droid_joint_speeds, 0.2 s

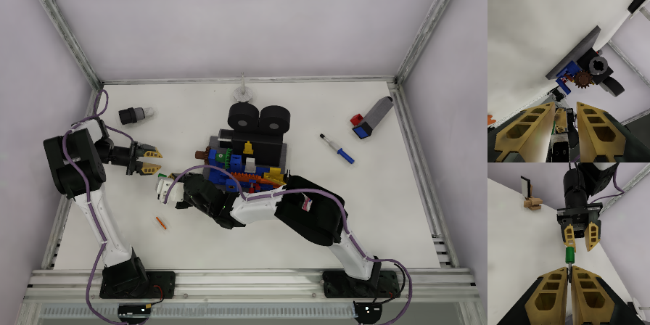R joints 66 125 74 31 14 -35, 273 223 107, 58 74 -33, 74 -31 60, 3. L joints 20 130 89 -90 62 1, 344 274 89, 1 -94 -35, 70 -24 67, 29. Camera -159 -4 966, 49 2 -87, 0 -100 -2

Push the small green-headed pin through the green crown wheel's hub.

[-0.06, -0.02, -0.11, 0.18, -0.02, -0.39, 1.00, 0.26, -0.39, -0.27, 0.12, -0.05, 0.04, 0.58]
